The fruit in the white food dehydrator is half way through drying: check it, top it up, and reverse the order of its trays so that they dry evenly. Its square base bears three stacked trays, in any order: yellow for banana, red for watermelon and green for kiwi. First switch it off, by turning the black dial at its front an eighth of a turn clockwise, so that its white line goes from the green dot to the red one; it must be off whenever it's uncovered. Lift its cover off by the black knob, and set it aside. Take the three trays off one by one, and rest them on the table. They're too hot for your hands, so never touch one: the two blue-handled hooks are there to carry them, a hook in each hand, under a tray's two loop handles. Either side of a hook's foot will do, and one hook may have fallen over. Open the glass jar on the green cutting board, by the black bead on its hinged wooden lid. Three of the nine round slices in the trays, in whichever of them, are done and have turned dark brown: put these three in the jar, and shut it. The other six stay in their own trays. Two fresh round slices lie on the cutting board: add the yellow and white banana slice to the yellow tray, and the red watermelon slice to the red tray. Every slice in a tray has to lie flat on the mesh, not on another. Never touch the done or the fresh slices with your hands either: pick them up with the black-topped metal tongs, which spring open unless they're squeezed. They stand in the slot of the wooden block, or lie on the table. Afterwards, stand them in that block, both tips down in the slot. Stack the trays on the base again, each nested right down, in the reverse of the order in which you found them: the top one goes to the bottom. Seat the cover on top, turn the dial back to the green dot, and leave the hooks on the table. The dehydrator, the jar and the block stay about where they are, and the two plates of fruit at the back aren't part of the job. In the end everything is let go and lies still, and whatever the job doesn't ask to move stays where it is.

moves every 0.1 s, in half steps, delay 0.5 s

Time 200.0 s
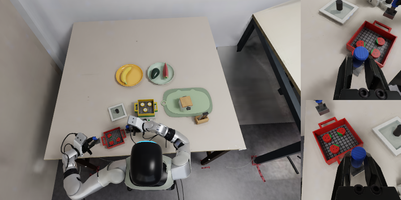C561 R460751335414549512515503599018e538733310 L421751319555548568578500437018e419712253

R500556498 L500552498
R490542495 L510544501
R481526489 L518532505
R471512484 L531514510
R467506482 L539502517
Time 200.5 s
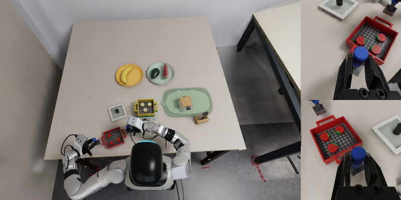C561 R460754336414550513516501599018e538734309 L420754318554550568578500438018e420714252

R475502486 L531498514
R489504493 L516500505
R500496498 L506494502
R498486496 L504488500
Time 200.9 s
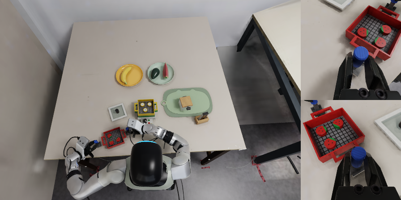C561 R458760335415550514516501599018e537736307 L420761318554550568579499438018e420718253

R498478494 L502478502
R498474498 L502474506
R498470496 L502468506
R498466496 L503464508
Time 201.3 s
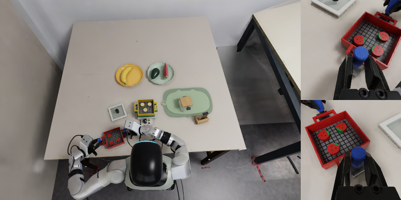C561 R455761334415550514517501599018e534737307 L425760320554549568578500438018e420718253

R498476496 L502472506
R498484496 L503482508
R498492496 L500490506
R498492496 L502494506
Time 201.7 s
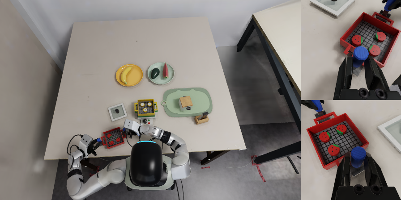C561 R455758334415551514516500599018e534736308 L425758319554551567578500437018e420715252

R498494496 L502494506
R498494496 L502494504
R498494498 L502496504
R498496498 L500498502
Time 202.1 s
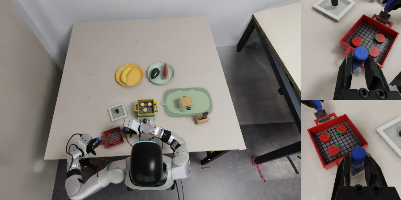C561 R455755334415551514517500599018e534735309 L425755319554551567578500437018e420713251

hold
hold
hold
R504486526 L504486530498504500490
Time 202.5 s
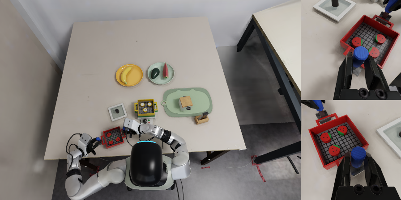C561 R455755334415551514516500599018e534735309 L425754320554550567578500437018e420713252

R510472551500504500490 L508472558498506500490
R516458581500508500490 L514456589500508500490
R521452597498512500490 L513454597498506498490
R523450603498512500490 L513450603498506498490
R523448603498512502490 L511454601496506498490
R529448600498512502490 L515460597494506498490
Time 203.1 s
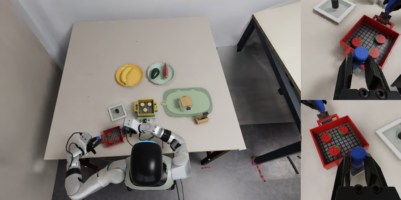C561 R455753336415550514516500599018e534734310 L425753322555551566577500436018e419712254

R533446598498510502490 L523470591490508499490
R554452584498510504490 L544484577488510503490
R572458575500510504490 L563492572488512503490
R594470551502510502490 L588496554490514505490
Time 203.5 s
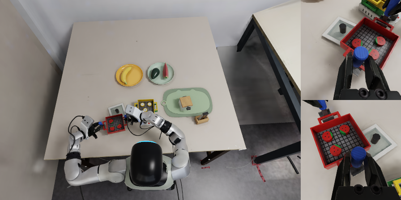C561 R458744352416551519522500597018e532725316 L428742342559549565573503432018e416710269

R607476538502512502490 L601498543494514504490
R616484522502510502490 L612498530496512506490
R617492512500510500490 L616492528503510508490
R617492510502510500490 L616492522502512506490
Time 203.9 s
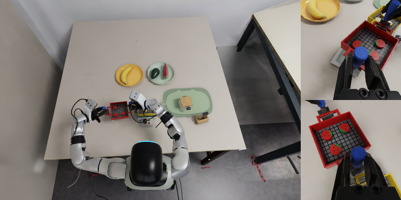C561 R466737368418551525530502596018e531715320 L435733360563547561569501428018e418713287

R611490510502510500490 L610490520504512506490
R581500508504508502490 L580500518504508506490
R557512508504506502490 L555510514506506506490
R529510506 L527504510506502506490
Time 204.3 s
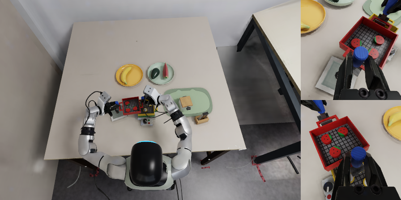C561 R485734374419551530536502593018e541714319 L454734367569549553563497422018e423715297

R519498507 L515490509508502503490
R510494505 L508486505508502503490
R510494505 L508486505508504501490
R510494505 L508486505506504502490
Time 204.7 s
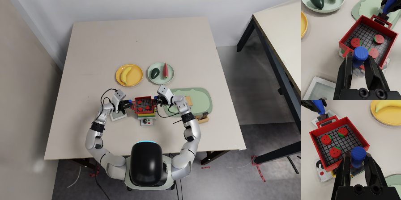C561 R502736375421551534541502591018e550715316 L470736369571551549558496419018e428718304

R510494505 L508486505506504502490
R508496505 L504488504
R506496504 L502488504
R504496504 L502492502
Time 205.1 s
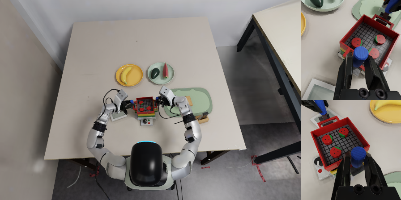C561 R504737375420550534541502591018e551716315 L472737370570551549559497419018e429719305

R502498502 L500494502
L500496500
hold
hold
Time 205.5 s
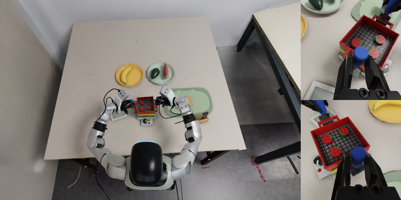C561 R504737375421550535541502591018e552716315 L473737370571551549558499419018e429719305

hold
R502502498500502500490 L500500500502502502490
R502502496500504502490 L502500500
R502502496
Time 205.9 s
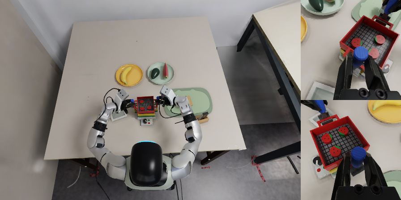C561 R505736376421550535541501591018e552716314 L473736370571551550558499418018e429718305

hold
R498508498 L500508502
R498514498 L500514500
R498520498 L500518502
R496522498 L498524500
R496528498 L498536498
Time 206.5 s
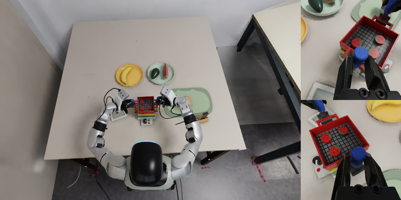C561 R505736375422550537543500590018e553716314 L473736370571551549557500418018e429718305

R498532500 L498540498
R498526498 L498532498
R498518498 L498520498
R498514496 L498518496
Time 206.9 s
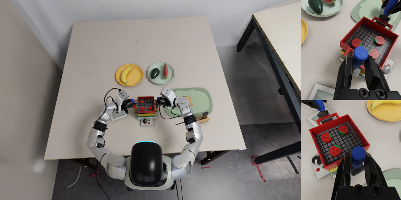C561 R506738375421549537543501590018e553717313 L473736371571550550556502417018e429719305

R498512496 L498518496
R496510496 L498516496
R496512496 L498516496
R498510496 L498514496
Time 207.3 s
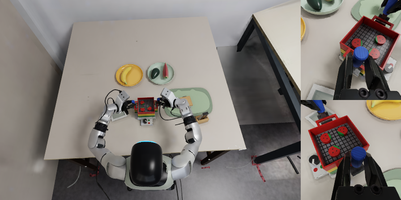C561 R506741376421548538544500590018e552719313 L473739371571550550556502417018e430720305

R500506498 L498508498
L498504500
hold
hold
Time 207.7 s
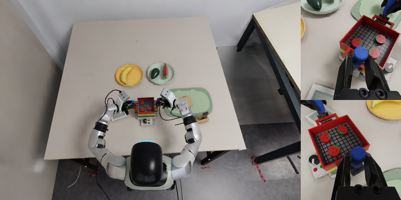C561 R505741376421549538543500590018e552719313 L473740371571550549556502417018e430721305

hold
hold
R518500501 L484500499
R534500502 L466500498
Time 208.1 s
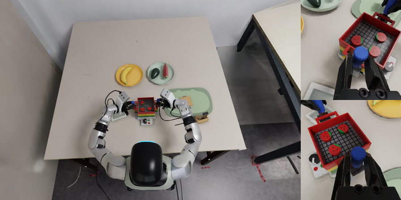C561 R505742375421549537543501590018e552719313 L473742370571551549557501418018e430721304

R542504495500504500490 L455510489500496500490
R539510489500508500490 L455520481500488500490
R542520469500514500490 L463534465502478498490
R541526455500520502490 L473536456504472494490
R526532440502524502490 L505534452506472494490
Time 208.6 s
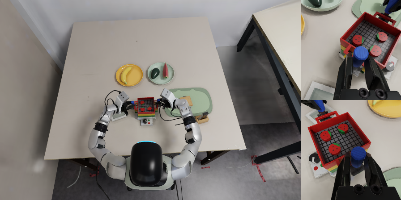C561 R506742375421549537543501590018e553719313 L472742370571551549557501418018e429721304

R503530434504526502490 L531528456508472493490
R479522437506522502490 L540526469508482493490
R470520444504522502490 L527532480504488496490
R473520466504516502490 L512530495504494500490
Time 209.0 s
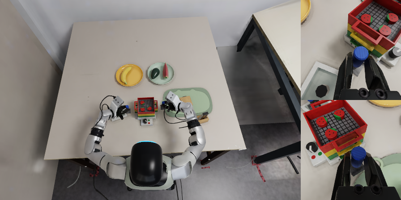C561 R515747372424551541549502587018e558722307 L463750365565554554565500424018e425724297

R482528477502510502490 L506536496
R495534492 L500528498
R498538496 L496518498
R502528498 L500506496
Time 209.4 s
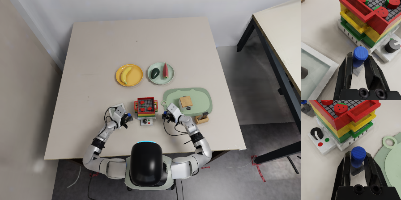C561 R516756360432552552561502579018e564729294 L466758358558550564575499434018e424730287

R504516498 L502504496
R502508496 L502504496
R502506496 L502504494
R502504496 L502504496
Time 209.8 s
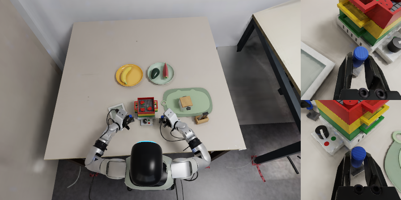C561 R512760356434550556566502575018e563733290 L467762358556549567577500436018e425733286

R502504496 L502504496
R502504496 L500504496
L500504498
L500504498
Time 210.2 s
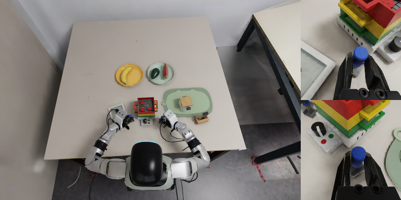C561 R513762357435550557566501575018e563734290 L467762358556549567577500436018e425733286

L498504498
hold
hold
hold
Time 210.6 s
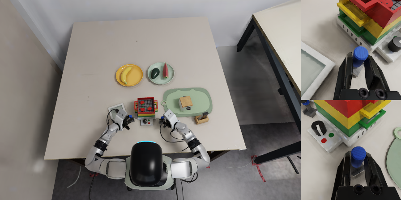C561 R513763356435550557566501575018e563734289 L468762357556549567576500435018e425733285

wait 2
R502500500500500500527 L498502500498500500526
R502500500500500500527 L498502500498500500526
R500500500500500500522 L500500500500498500521
R500498502500500500505 L502490504
L502490506
L502490506
R500496502 L500492506
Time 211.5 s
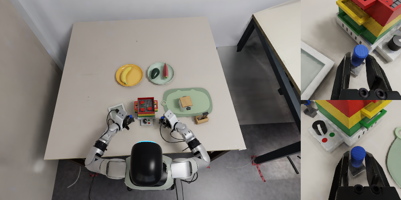C561 R513763356434550556566501575031e563734289 L467763357556550566576499435031e425733285

L500492504
L500494504
L500496502
L502496502
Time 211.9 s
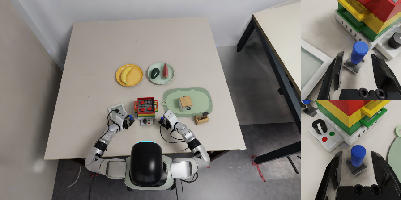C561 R513763356434551556566502575044e563734289 L467764356556551565576499435043e425733285

R511488491 L489480487
R521476480 L476466472
R524468474 L457468465500496498500
R522466472 L448480470498492496500
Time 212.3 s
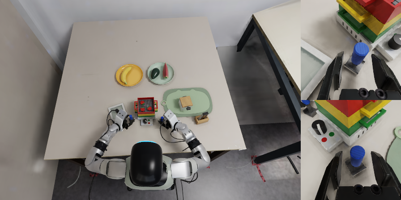C561 R513763356434550556566501575044e563734289 L467763357556550566577500436043e425733285

R513476483 L431492489500484496500
R503488492 L418500502502478498500
R498498496 L412510528500472498500
R498500496 L415516548500470500500
R498502496 L430516561498472500500
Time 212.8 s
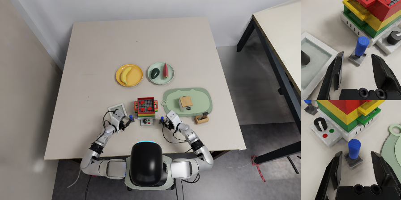C561 R517759353435551557566500575044e566732286 L461759353554551568578501437043e422729281

R500502496 L442518562498476502500
L464522535494484502500
L481522509494492502500
L492514497494498502500
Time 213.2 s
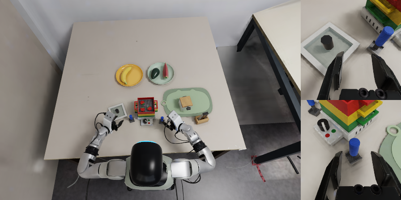C561 R518757352435550557566500575044e568730285 L448758355545549575585500448043e420727277

L496508496
L496508496
L496506498
L496506498
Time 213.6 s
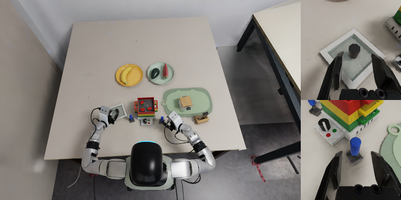C561 R518757351435551556566501575044e568730285 L441759364536548580591500459043e423730283

L498504498
hold
hold
hold
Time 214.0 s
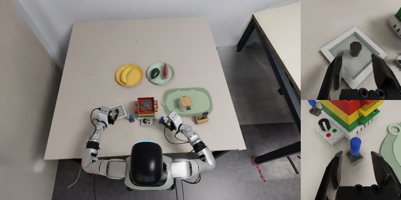C561 R518757351435551556566501575044e568730284 L440760364535549580591499460043e423730283

L507512512
L512524523502502500500
L512530531
L512532527
L512526525
L512524523
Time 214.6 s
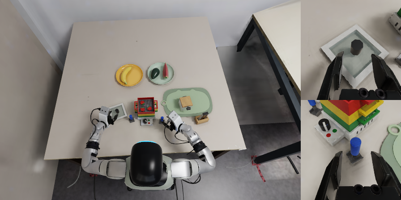C561 R518757351434550556566501575044e568730284 L440761364535550579591500460043e423730284

L505514516
L502508506
L502502502500502500460
L506498502502502500460
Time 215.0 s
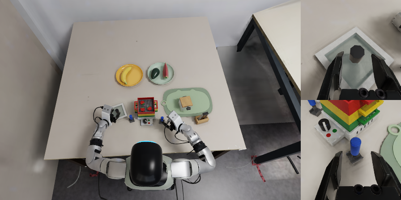C561 R518757351434550556566501575044e568730284 L442766369536549579591500459043e426733288

L504498502502502500471
L506498502502502500478
L506498502502502500478
L504498502500500500478
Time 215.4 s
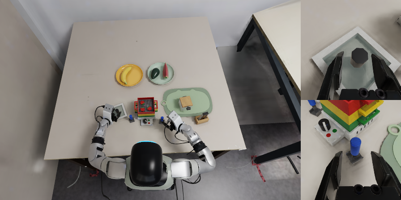C561 R518757351434550556566501575044e568730284 L443768371535550579591500459036e428734291

hold
hold
hold
hold
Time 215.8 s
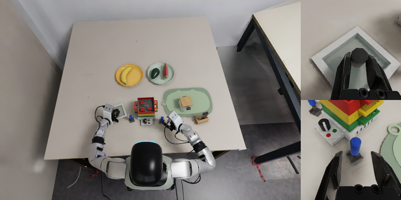C561 R518757351434550556566501575044e568730284 L443768371536550579591500459022e428734291

L500476500
L502454500
L508430501502502498490
L514420503
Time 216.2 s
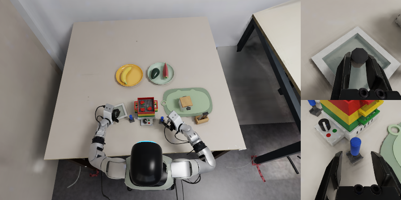C561 R518757351434550556566501575044e568730284 L444768371536550579591500458022e428734291

L526402502502504496490
L532386500502506496490
L546380499500508496490
L554384498500508498490
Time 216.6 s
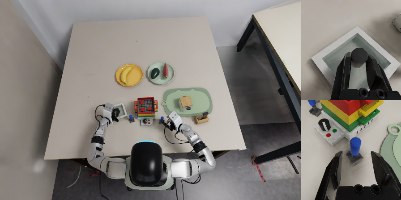C561 R518757351434550556566501575044e568730284 L444764371536551578591501458022e427732291

L582412496498514498490
L596438497498518498490
L612470498496520498490
L614496498494520500490
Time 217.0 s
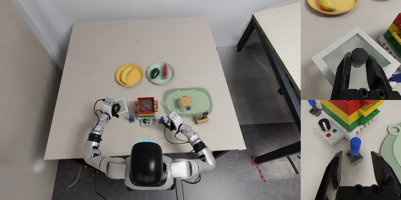C561 R518757351434550556566501575044e568730284 L449747372539549578589502455022e424726293

L606514498496520500490
L592520501498518500490
L573532505498512500490
L565538509502510500490
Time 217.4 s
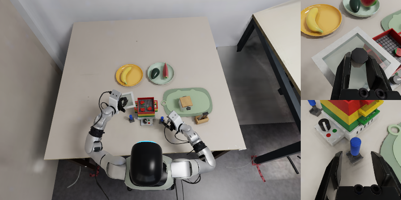C561 R518757351434550556566501575044e568730284 L464731373546548575584502446022e427721301

L545544509502506502490
L527544510
L510534505
L502520504
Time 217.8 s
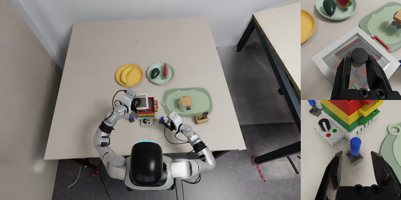C561 R518757351434550556566501575044e568730284 L483733372556550566576499435022e435723309

L498506502
L498506502
L498504500
L498504500
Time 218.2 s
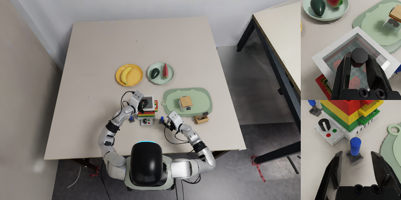C561 R518757351434550556566501575044e568730284 L491739373558550564574501432022e440726310

L498504500
hold
hold
hold
hold
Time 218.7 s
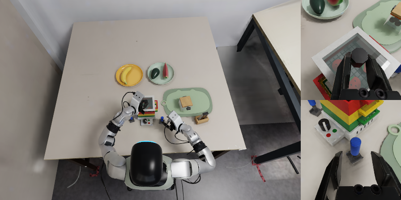C561 R518757351434550556566501575044e568730284 L492741373558550565574501433022e440726310

L498500500500502498490
L498502498
hold
hold
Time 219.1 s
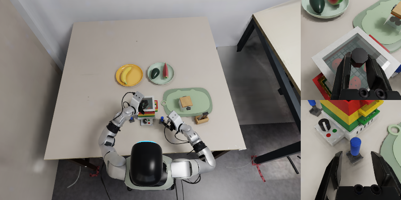C561 R518757351434550556566501575044e568730284 L491741373558550565574501433022e440727310

L500506500
L498510500
L500516500
L500520498
L500520498
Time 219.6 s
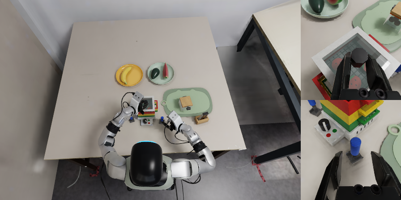C561 R518757351434550556566501575044e568730284 L491741373559549564574500432022e440727310

L502518498
L504512500
L502510500
L502508498
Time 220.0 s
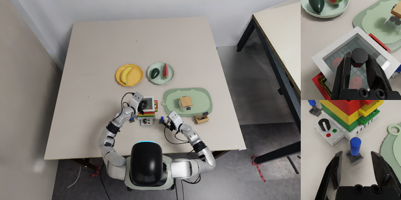C561 R518757351434550556566501575044e568730284 L491743373559549564574500433022e440728309

L502508496
L502510496
L502508496
L502508496
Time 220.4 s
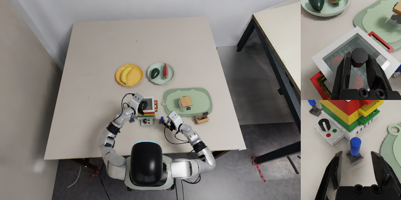C561 R518757351434550556566501575044e568730284 L491744373559548565574500432022e440729308

L502508496
L502508496
L500506498
L500506498
L500504498
L500504498
L500504498
L500504498
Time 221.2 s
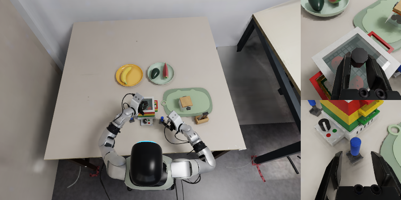C561 R518757351434550556566501575044e568730284 L491745373559548565574500432022e440729308

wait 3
R499482482500502498490 L500502498500500500520
R499462462500504498490 L500502498500500500520
R470452450498520498494 L500498500502500500517
R444450450496536500500 L500496502
R414484472492546501500 L500496502
R405518495490550495500 L500496502
R399548511487550491500 L487476487
R403562515485550487500 L472456474
